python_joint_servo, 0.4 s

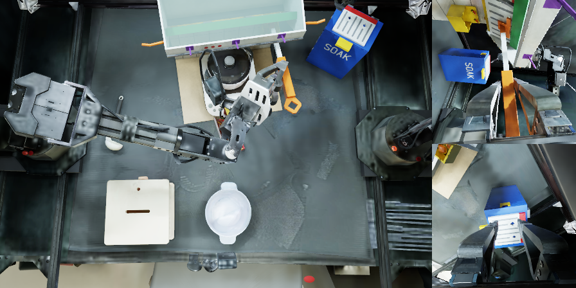R joints -58 -1 3 1 87 -20, 292 -277 225, 0 0 -100, 80 -60 0, 29. L joints -9 31 -11 -90 -69 -24, 108 -120 257, 86 -50 -11, 15 3 99, 17. Camera -177 14 870, 20 0 -98, 2 -100 0
right.servo_j([-1.017, -0.014, 0.056, 0.023, 1.514, -0.348])
right.gripper.move(0.029)
left.servo_j([-0.153, 0.539, -0.186, -1.563, -1.205, -0.423])
left.gripper.move(0.017)

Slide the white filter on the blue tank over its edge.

left.servo_j([-0.149, 0.594, -0.142, -1.420, -1.258, -0.481])
left.gripper.move(0.000)
